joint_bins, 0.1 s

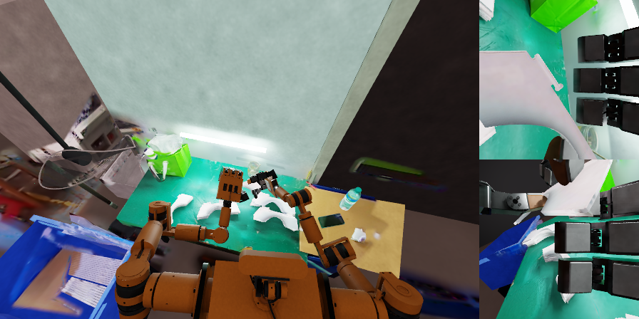R joints 143 -98 -114 -63 12 60 84, 589 63 220, -45 89 4, -4 -6 100, 4, tips -136 -60 123, -116 -78 114, -80 -92 107, -60 -118 96. L joints -142 -79 0 101 60 -85 106, 563 137 230, 28 14 -95, 68 67 30, 31, tips -135 63 125, -127 100 124, -102 125 123, -79 150 112. Camera -74 73 1258, 63 4 -78, 8 -100 1

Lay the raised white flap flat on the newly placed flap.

128 128 128 128 128 128 128 7 128 128 128 128 128 128 128 128 128 128 128 128 128 128 128 128 127 128 128 22 127 130 126 127 129 127 126 130 130 126 131 132
